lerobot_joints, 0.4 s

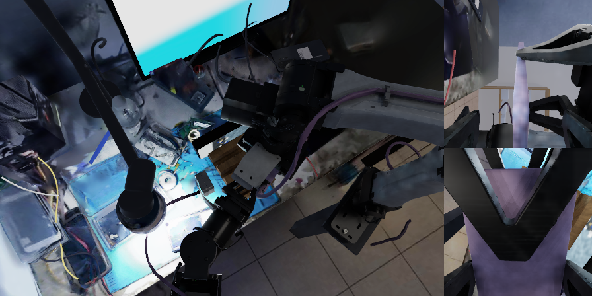R joints 24 88 80 -81 -5 -71, 236 -189 187, -1 8 -100, 100 9 -1, 66. L joints -52 113 47 64 33 -90, 230 -136 179, 8 -100 -2, 2 -2 100, 63. Camera 184 12 762, 23 -26 -94, -75 -66 0
{"right_j1.pos": 24.0, "right_j2.pos": 87.8, "right_j3.pos": 80.1, "right_j4.pos": -81.2, "right_j5.pos": -4.8, "right_j6.pos": -70.9, "right_grip.pos": 73, "left_j1.pos": -51.9, "left_j2.pos": 112.7, "left_j3.pos": 47.4, "left_j4.pos": 63.8, "left_j5.pos": 33.3, "left_j6.pos": -90.0, "left_grip.pos": 71}

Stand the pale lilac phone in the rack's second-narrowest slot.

{"right_j1.pos": 24.0, "right_j2.pos": 87.8, "right_j3.pos": 80.1, "right_j4.pos": -81.2, "right_j5.pos": -4.8, "right_j6.pos": -70.9, "right_grip.pos": 27, "left_j1.pos": -51.9, "left_j2.pos": 112.7, "left_j3.pos": 47.4, "left_j4.pos": 63.8, "left_j5.pos": 33.3, "left_j6.pos": -90.0, "left_grip.pos": 23}
